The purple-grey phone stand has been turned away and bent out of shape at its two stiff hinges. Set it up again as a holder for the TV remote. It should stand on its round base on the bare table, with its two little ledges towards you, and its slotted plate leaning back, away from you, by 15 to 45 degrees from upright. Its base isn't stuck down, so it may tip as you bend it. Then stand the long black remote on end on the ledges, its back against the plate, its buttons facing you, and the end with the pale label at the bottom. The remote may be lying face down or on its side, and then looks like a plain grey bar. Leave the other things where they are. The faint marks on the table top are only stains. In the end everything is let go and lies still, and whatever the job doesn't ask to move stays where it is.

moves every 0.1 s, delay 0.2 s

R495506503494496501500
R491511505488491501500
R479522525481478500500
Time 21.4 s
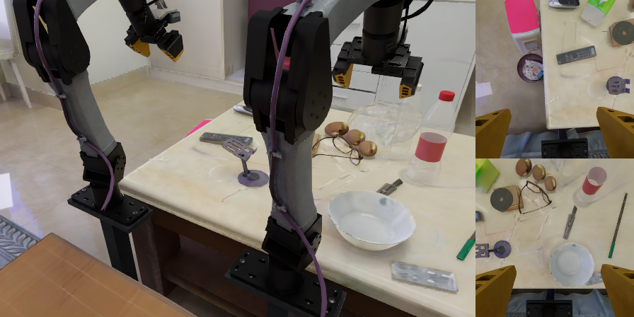C530 R566558415525588541586499450093 L454554491525589538584500446093

R468528542476466498500
R455532551475459496500
R451535550475457494500
R445534541477458492500
R443532535479459491500
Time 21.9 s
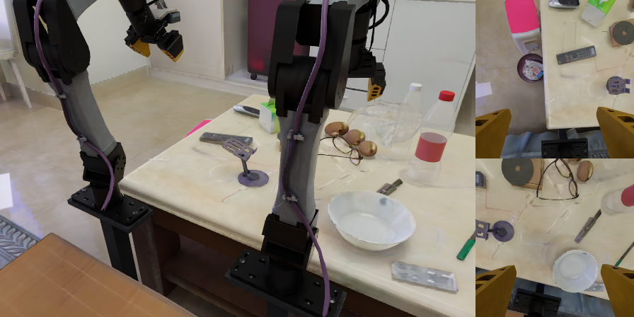C530 R556568432512596526599492486093 L454554491525589538584500446093

R438532527479459491500
R437532523479460490500
R435534515480460489500
R433535508480461488500
R434534499481462487500
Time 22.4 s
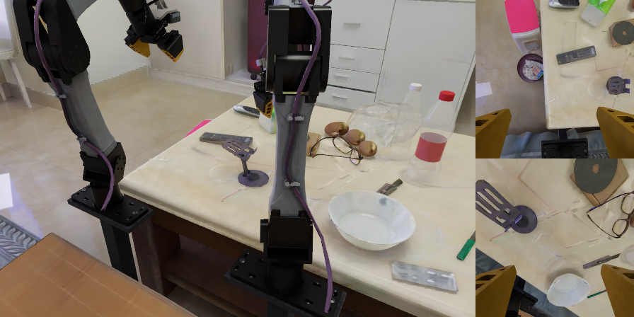C530 R531583450510599508589487544093 L454554491525589538584500446093

R436532496482463487500
R454524491485471489500
R471516489487480491500
R493504489491491494500
R507496491494498496500
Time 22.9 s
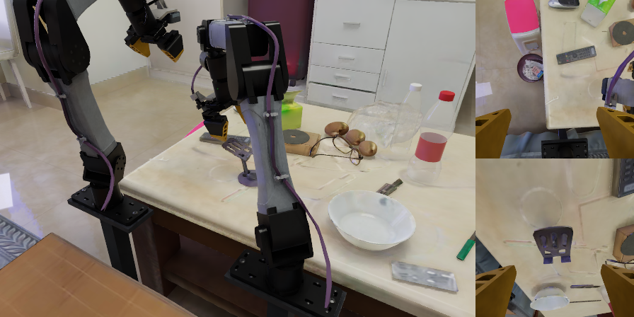C530 R503597455520598499556490582093 L454554491525589538584500446093

R508495494497501499500
R505496498499502501500
R504496498
R503496497
R502496496
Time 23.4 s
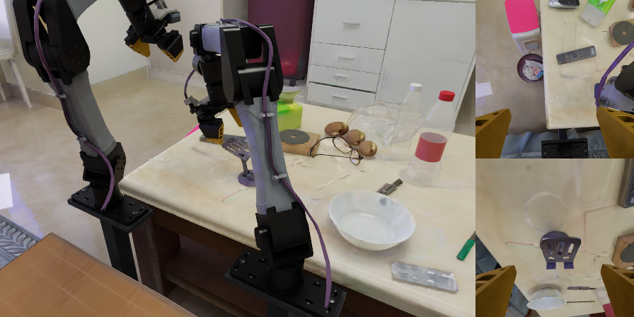C530 R502599456521598498553490584093 L454554491525589538584500446093

R502496495
R503496495
R503496495
R503496495
R503496494
R503496494
R503496494
R503496494
R503496494
R503496494
R505501497499500499500
R508507500500499498500
R510520504502498499500
R512531509504497500500
R511530509504497500500
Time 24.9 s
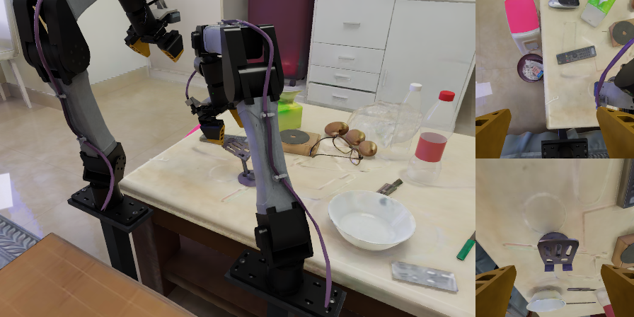C530 R502601456521598498553490584093 L454554491525589538584500446093

R508523509504497500500
R504508506504498500500
R503500501502498499500
R503495499501499498460
R504494497500499498460
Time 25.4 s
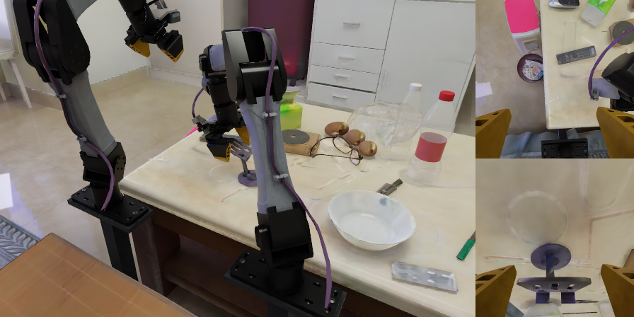C530 R506613457521598498552491585093 L454554491525589538584500446093

R504494497500499498460
R503494497500499498460
R503494497500499499460 L501500501
R503494497500499499460 L501501501499499499500
R498492500504505507460 L510504509495492494500
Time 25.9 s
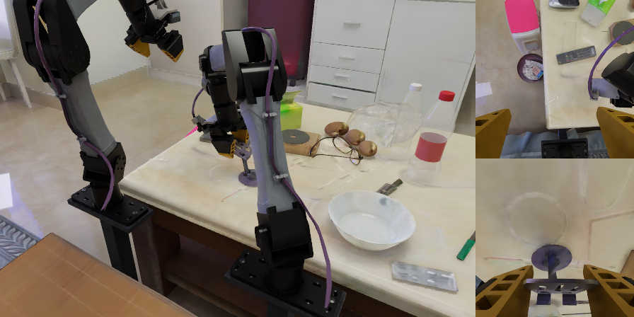C530 R505613457521598498552491585053 L454554491525589538584500446093

R493490502507511515490 L519507517492486488500
R495486512516522525490 L529520527482471482487
R496483522524531533490 L537527533475458477487
R501480527531536533490 L541534533470449476493
R504479530536537531490 L541536532469445478500
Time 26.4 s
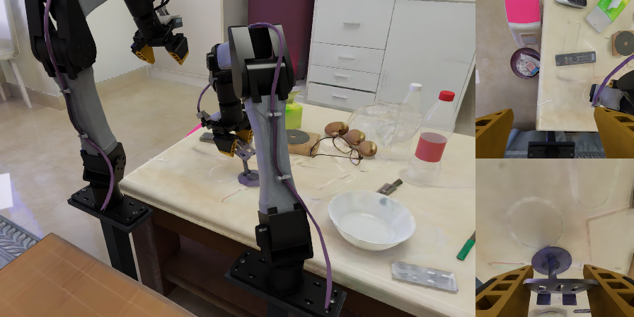C530 R506612458509600504562491578053 L456561496525592531592488462084

R511479530540538523490 L539536527469443481500
R519477532544540517490 L539537524469442484500
R520475527547542513490 L537541520468441487500
R521473523549543510490 L537545517467441490500
R525471512550545506490 L535549513467441493500
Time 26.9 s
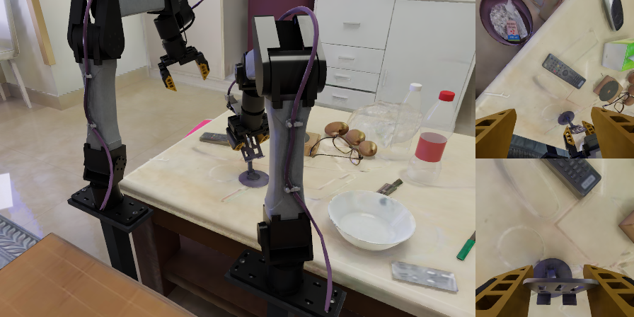C530 R511611460494590543592488537053 L466582508526596510589472535081

R528470504551547503490 L534550511467441496500
R527470492551548499490 L530553504473452498500
R527470484551550496490 L526554498478462500500
R518478481546541495490 L518540493487479500500
R512485480541532495490 L511530489491491500500
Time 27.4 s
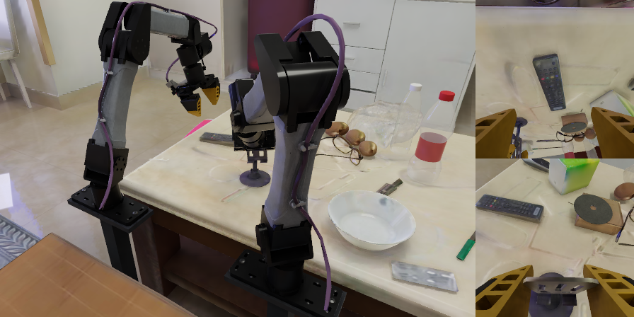C530 R516610458523556579597485482053 L475606512528596494546492588081

R505491487530517496490 L506515489494497500500
R499495491520505496490 L503507489494499500500
R497501495509499497490 L498501489495499501500
R496507496501497498490 L494498489495500503500
R497508497498498498490 L495498489495500503500
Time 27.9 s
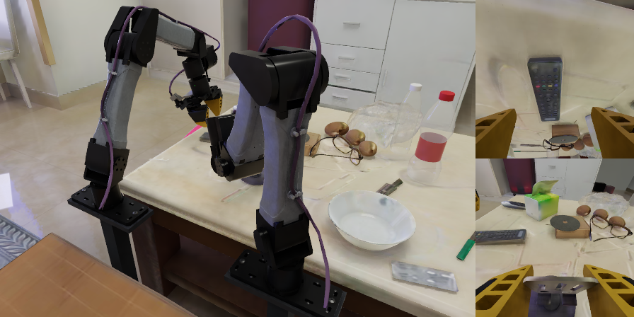C530 R516609455546523586589488456053 L478613511528596493536496593081

R497509497497498499490 L495498489495500503500
R495507499497497500490 L495498489495500503500
R494506501498496501490 L495498489495500502500
R494505501498496501490 L495498489495500502500
R495505501498497501490 L495498490495500502500
R494505501498497501490 L495498491496500502500
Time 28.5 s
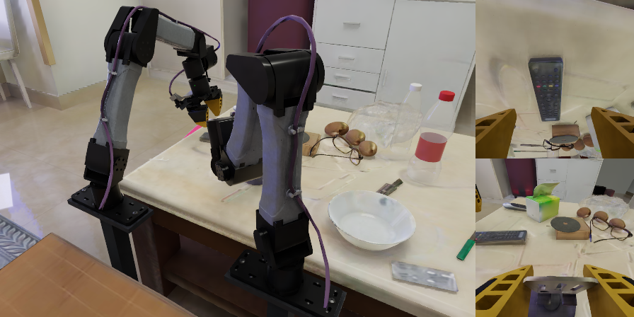C530 R516609455546521586589487456053 L478613511528596493536497593081

R494505501498497501490 L496498491496500502500
R494505501498497501490 L496498491496500502500
R495505501498497501490 L496498491496499502500
R495505501498497501490 L496498491496500502500
R495505501498497501490 L496498491496500502500
R495505501498497501490 L496498491496500502500
R495505501498497501490 L496498491496500502500
R495505501498497501490 L496498491496500502500
R495505501498497501490 L496498492497500502500
R495505501498497501490 L498498495
R496505500498498501490 L499498498
R497505500 L500498499
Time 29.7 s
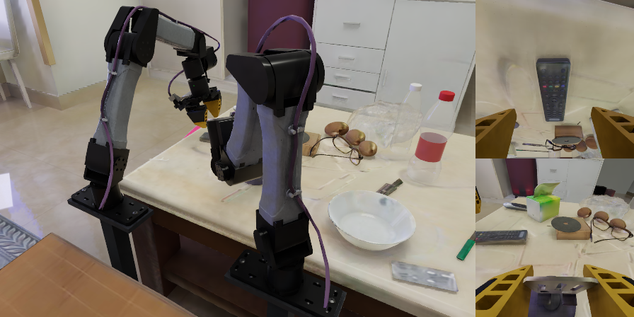C530 R516609455545522587589487457053 L477613509526596490536500593081

R497504500 L500498499
R497504500 L500498499
R497504500 L500498500
R498504500 L501498499
R498504499 L500498499
R498504500 L500498499
R498504500 L501498499
R498504499 L500498500
R498504499 L500498500
R498504499 L500498499
R496507501496498503490 L506505500499499498500
R495510502493497504490 L511513499499499497500
R497518498482498507490 L515528502500499497500
R502526492473500508490 L518543503501499497500
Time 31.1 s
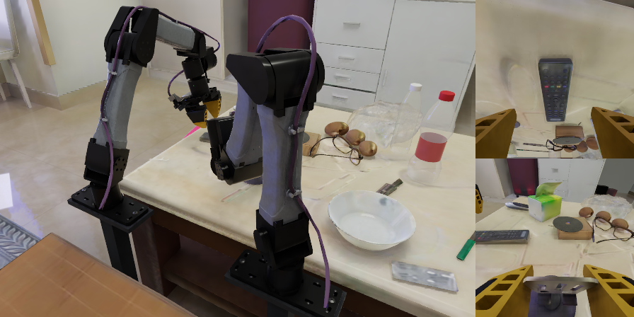C530 R515609455544523587590488458053 L476613508526596489536501593081

R503529486466502511490 L518549502
R505532480462503512490 L516549501
R504535474457503513490 L513536501500499498500
R502538470454504515490 L510526501
R500534469454504516490 L508517501
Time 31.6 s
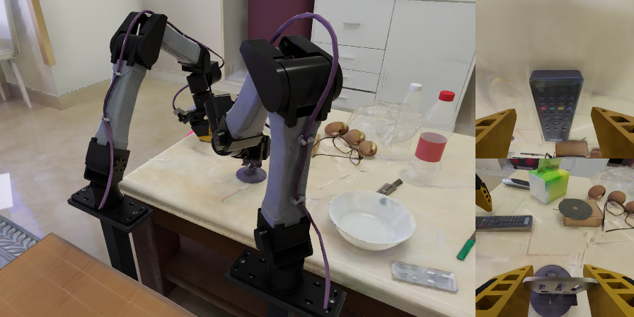C530 R513611456539549578592489462052 L479626507526596489536502593081

R500530470455505516490 L505513498499499499500
R502522477465504512490 L504511497498499499460
R503518481473503508490 L504511497498499499460
R505517484483502502490 L504511497498500499460
R507515489490502497490 L504511497498500499460
